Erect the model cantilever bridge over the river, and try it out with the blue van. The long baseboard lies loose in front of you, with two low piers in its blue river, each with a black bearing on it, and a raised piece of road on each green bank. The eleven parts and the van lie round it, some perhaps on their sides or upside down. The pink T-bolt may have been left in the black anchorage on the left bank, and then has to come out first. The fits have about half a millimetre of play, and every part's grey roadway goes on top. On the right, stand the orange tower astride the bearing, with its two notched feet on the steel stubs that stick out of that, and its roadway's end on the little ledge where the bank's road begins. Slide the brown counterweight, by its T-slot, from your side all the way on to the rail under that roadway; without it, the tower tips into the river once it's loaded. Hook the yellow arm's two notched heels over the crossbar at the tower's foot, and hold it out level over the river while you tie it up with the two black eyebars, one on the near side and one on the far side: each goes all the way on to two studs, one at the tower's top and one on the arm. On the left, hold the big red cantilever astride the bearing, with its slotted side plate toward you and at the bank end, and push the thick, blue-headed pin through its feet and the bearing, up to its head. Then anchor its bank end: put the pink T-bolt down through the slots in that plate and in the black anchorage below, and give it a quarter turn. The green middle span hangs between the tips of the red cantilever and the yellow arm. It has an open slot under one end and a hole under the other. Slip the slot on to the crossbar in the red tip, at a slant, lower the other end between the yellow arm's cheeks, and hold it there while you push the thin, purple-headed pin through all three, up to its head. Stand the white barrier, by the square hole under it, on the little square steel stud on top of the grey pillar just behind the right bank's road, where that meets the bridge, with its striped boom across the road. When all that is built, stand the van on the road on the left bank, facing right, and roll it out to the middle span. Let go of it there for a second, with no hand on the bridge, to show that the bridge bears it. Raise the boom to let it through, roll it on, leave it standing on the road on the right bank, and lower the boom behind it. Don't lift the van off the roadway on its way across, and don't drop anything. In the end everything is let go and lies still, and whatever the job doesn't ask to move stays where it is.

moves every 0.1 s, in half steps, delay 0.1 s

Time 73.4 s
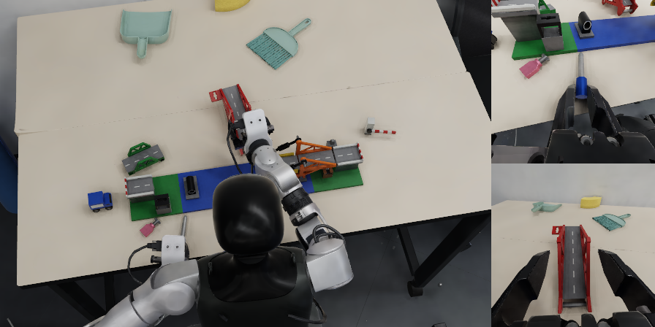C561 R497809455469528591595501532067e536801375 L462829381506553585600500494016e429784314

hold
hold
hold
hold
R496504516 L500486500
R493508529 L500476500
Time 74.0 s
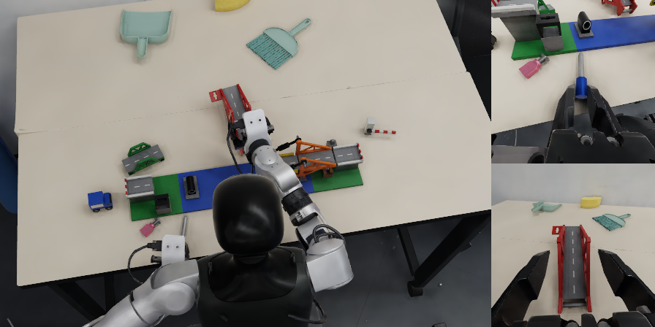C561 R497809455469528591595501532067e536801375 L462829381506553584600500493016e428784315

R497512530502502500500 L500474502
R501514524 L500482504
R499510522 L500492502
R497508522 L500496502
R498510518
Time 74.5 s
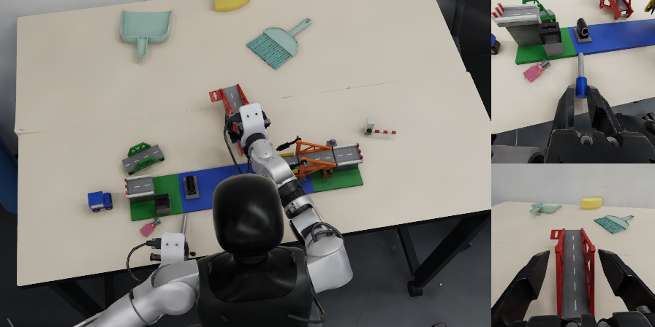C561 R495811461469527591595501532067e533798378 L462826381507554584600500492016e427781315

R500508514
R500506514 L500496502
R500506514
R498506514
R499504508 Le495496509
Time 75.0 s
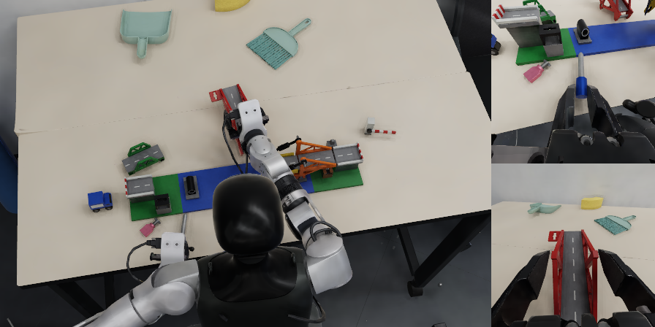C561 R494812464469527591595501532067e531795381 L462826382506553584600500493016e427781315

R502502504 Le495496509
hold
hold
R502500502500500498471
R500500502500500498471
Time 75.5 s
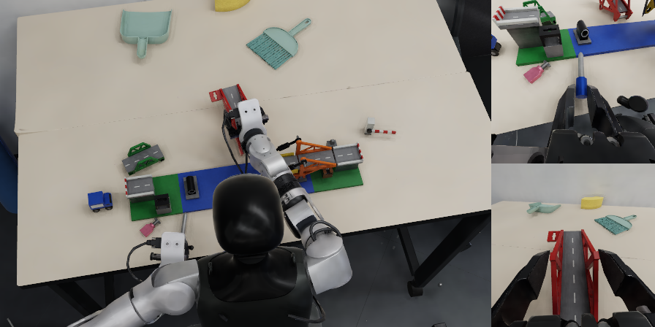C561 R494812464469527591595501532061e530794381 L462826382506553585600500493016e427781316

R500500500500500498483
R500500500500500500487
R500498500500500500487
R500498500500500500487
hold
hold
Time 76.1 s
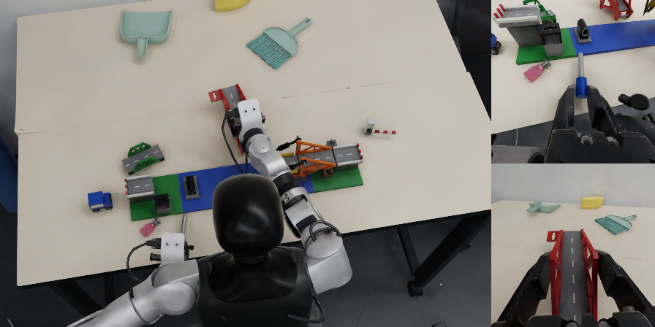C561 R494812464469528591595501532052e530794381 L462826381506553584600500493016e427781316

hold
hold
R502486500
R502472500
R482458496506488501490
R463454492508476501490
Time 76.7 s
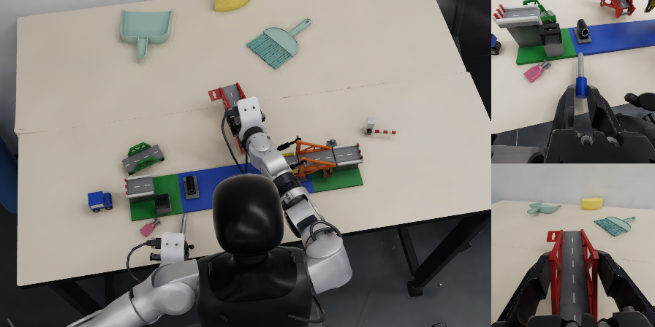C561 R494810464469527591595500533052e530794382 L462826381506553584600500493016e427781316

R436448478512460497490
R417440468515450496490
R409440453515442494490
R410446443513440491490
R417460432509438489490
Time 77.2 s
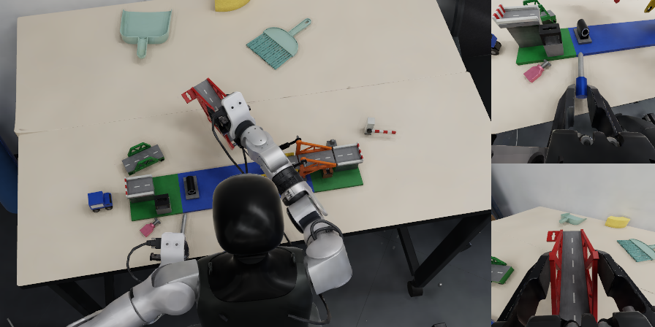C561 R480799458442521578579494561052e532792383 L462826381506553584600500493016e427781316

R422468424510438487490
R435480418506438485490
R442488411504440482490
R455498406500442480490
R461506401498440480490
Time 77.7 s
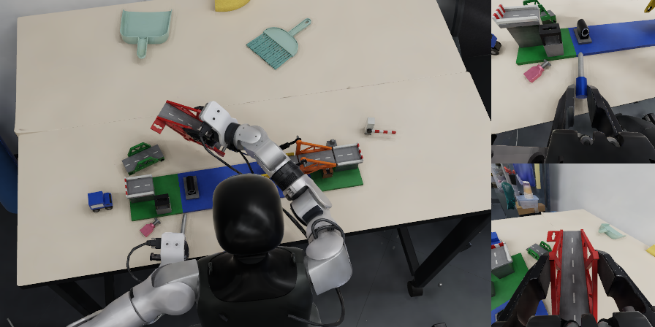C561 R465795441415527546542483589052e534789386 L462826381506553584600500493016e427781316

R477514401495442477490
R488520400493444477490
R501522409491452477490
R506520418488458479490
R509514439488468484490
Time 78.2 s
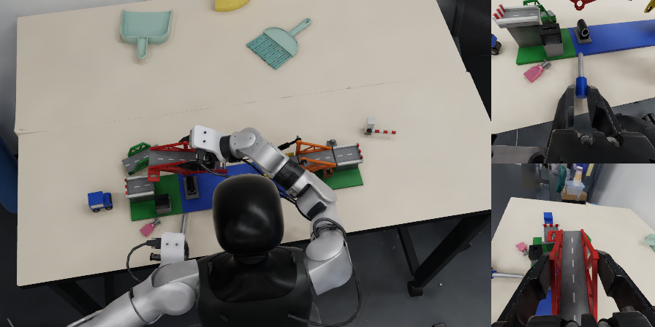C561 R461799420411544507499482598052e536786387 L462826381506553584600500493016e427781316

R510510451489474489490
R507502475493486495490
R505496491494494499490
R502492500
R500490502
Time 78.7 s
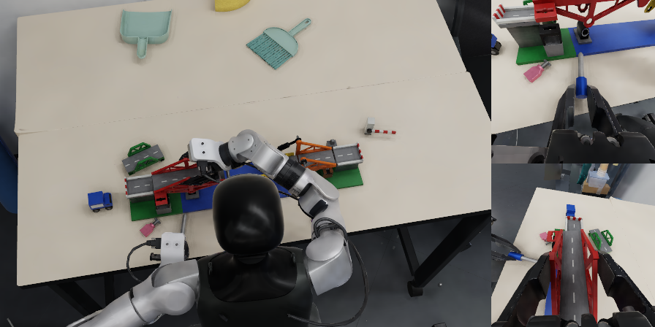C561 R463802411415552492483487598052e537785388 L462826381506553584600500493016e427781316

R502490504
R501490506
R501492506
R500494504
R500496502
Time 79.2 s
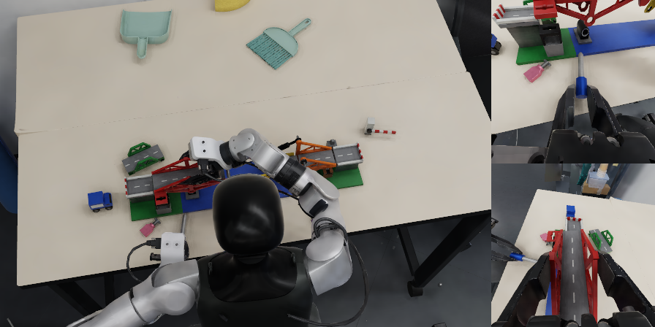C561 R463801412414551492483488598052e537785388 L462826381506553584600500493016e427781316

hold
hold
hold
R500508500
R500516502502500500490
R500520502
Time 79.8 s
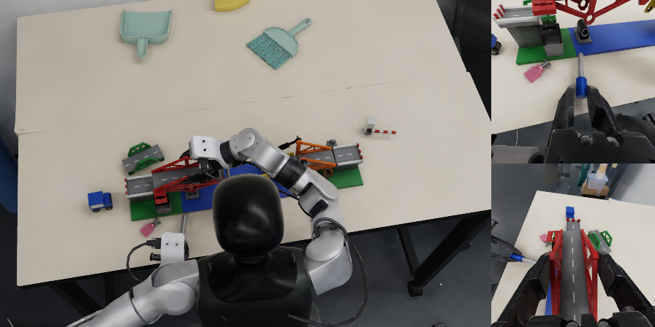C561 R463801412414550492484488598052e537785388 L462826381506553584600500493016e427781316

R500524500
R498520502
R498514504
R497510506
R499508506
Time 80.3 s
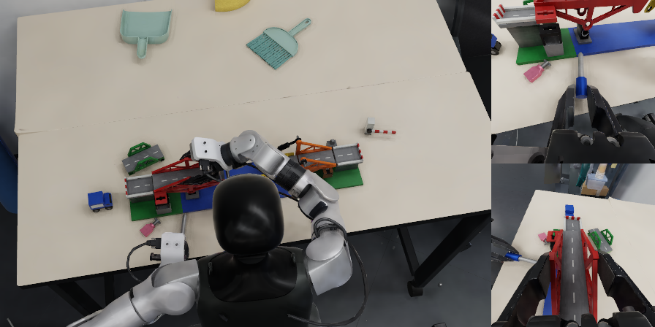C561 R463804413413549492484488598052e537786387 L462826381506553584600500493016e427781316

R497510506494498497490
R497512510486498496490
R497516512483500494490
R499514512483500494490
R499514508488502497490
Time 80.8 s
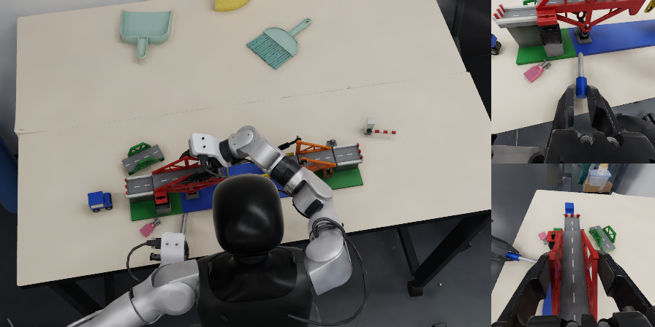C561 R462805415415551488483496598052e534784388 L462826381506553584600500493016e427781316

R500514504492502499490
R500514502
R500516500
R500514500
R500510500
